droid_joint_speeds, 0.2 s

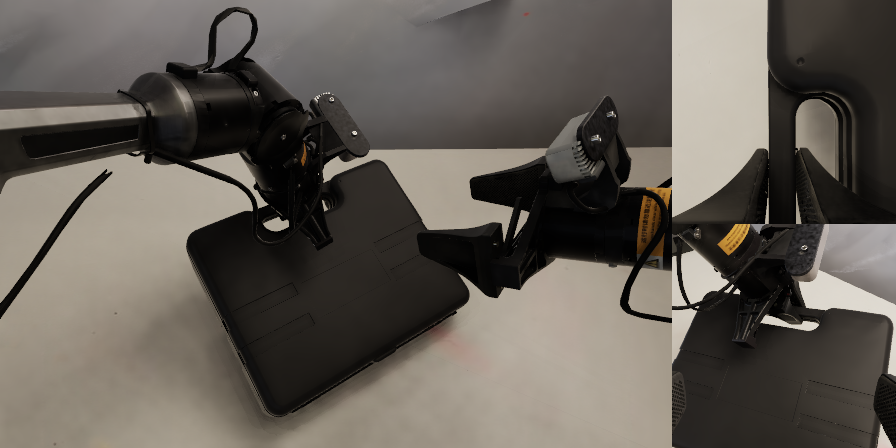R joints 2 87 -37 -78 -51 52, 326 -116 211, 52 78 -35, 80 -59 -11, 100. L joints -35 122 -94 20 43 13, 457 43 119, 53 -5 -85, -75 -49 -44, 13. Camera 12 -11 492, 73 1 -68, 0 -100 -2

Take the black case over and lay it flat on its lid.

[0.00, 0.00, 0.00, 0.00, 0.00, 0.00, 0.00, 0.01, -0.31, 0.41, 0.36, -0.55, 0.45, 1.00]
